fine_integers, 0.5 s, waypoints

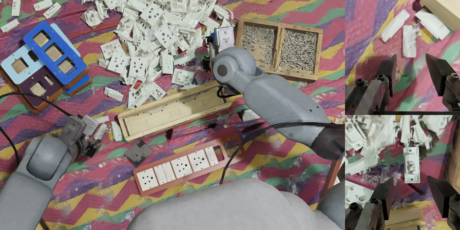R 475 -204 59, 34 -3 -94, -14 -99 -2, 45. L 356 178 59, 23 -26 -94, -75 -66 0, 37. Camera 100 25 1450, 18 -5 -98, -27 -96 0
47483,-20404,5853,30808,-2193,5481,4540,35616,17795,5930,26919,-12151,4892,3714

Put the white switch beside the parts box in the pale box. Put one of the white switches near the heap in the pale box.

47980,-20833,5631,30643,-2073,5481,4476,35909,17584,5581,26882,-12265,4733,3674
